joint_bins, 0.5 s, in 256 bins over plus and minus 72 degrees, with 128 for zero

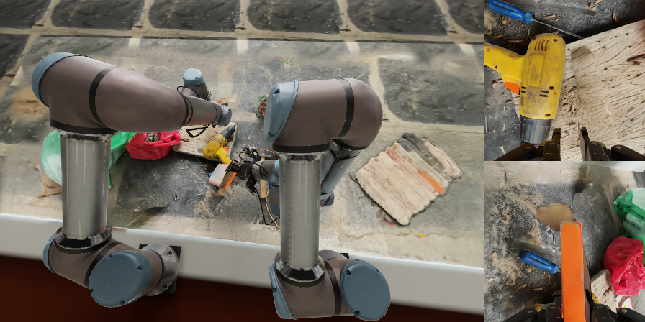R joints 96 -34 139 -215 -48 40, 382 67 186, 20 69 -70, 36 61 70, 27. L joints 72 -39 95 -144 -96 11, 646 181 152, -5 -9 -99, 47 88 -11, 24. Camera 91 -6 1067, 36 2 -93, 4 -100 -1

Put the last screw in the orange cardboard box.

128 128 128 128 128 128 0 128 138 124 122 128 127 71
